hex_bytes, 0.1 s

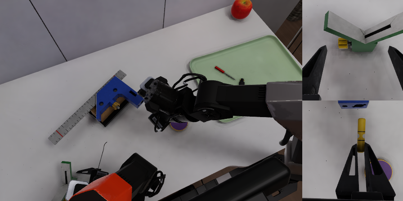R 17 605 240, -38 87 32, 67 1 74, 9. L -200 622 22, -85 51 10, 11 -1 99, 85. Camera 687, 0 91 41, 100 0 0

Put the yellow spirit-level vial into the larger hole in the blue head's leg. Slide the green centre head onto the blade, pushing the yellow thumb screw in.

800800800800800800FFF7F780080980380B80B160
